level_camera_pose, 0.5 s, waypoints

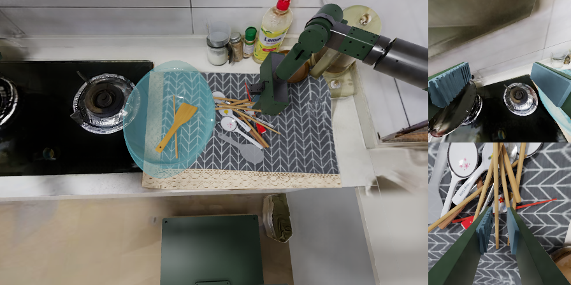R 158 618 321, -18 98 1, 3 0 100, 20. L -366 263 220, -5 36 93, 95 31 -7, 86. Camera 682, 3 96 29, 100 -3 0
R539655330482598501503500600020 L409566305495536593595531493086

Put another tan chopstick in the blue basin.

R538661329480598500503501600000
